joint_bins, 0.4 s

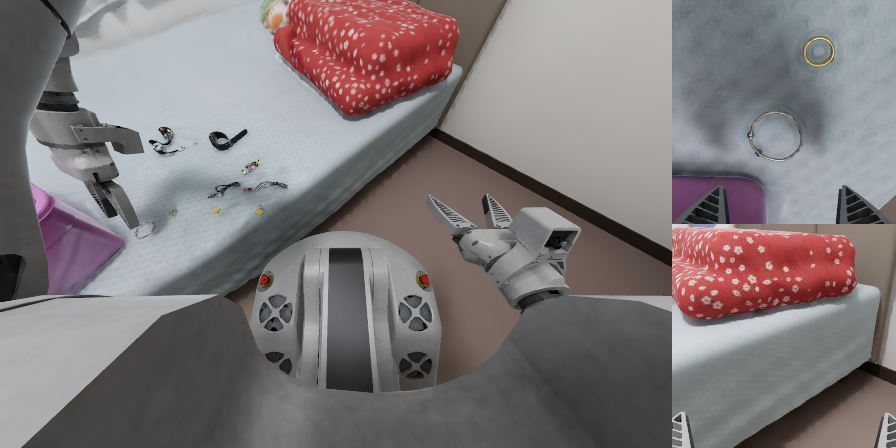R joints -148 6 8 -168 6 0 7, 287 -258 121, 94 0 -34, 0 -100 1, 119. L joints -62 -15 -118 -100 -131 4 -65, 269 564 74, -44 19 -88, -41 -91 1, 70. Base. Head 0 62. Camera 35 25 482, 46 0 -89, 0 -100 0

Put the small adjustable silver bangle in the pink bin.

128 128 128 128 128 128 128 253 118 139 112 134 137 144 137 148 128 128 128 128 128
